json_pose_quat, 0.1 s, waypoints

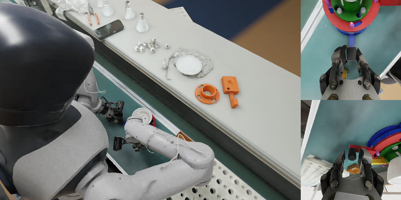R 233 -86 89, 0 -1 -100, 70 71 -1, 41. L 276 124 72, 35 -51 -79, -82 -57 0, 26. Camera 64 -334 1065, 38 35 -85, 68 -74 0
{"right": {"position": [0.233, -0.086, 0.089], "rotation": [0.001, -0.379, -0.926, 0.004], "gripper": 0.041}, "left": {"position": [0.276, 0.124, 0.072], "rotation": [0.152, 0.839, -0.435, 0.289], "gripper": 0.026}}

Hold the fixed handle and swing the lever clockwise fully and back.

{"right": {"position": [0.236, -0.083, 0.109], "rotation": [-0.001, -0.378, -0.926, -0.001], "gripper": 0.044}, "left": {"position": [0.277, 0.123, 0.072], "rotation": [0.148, 0.840, -0.433, 0.290], "gripper": 0.000}}
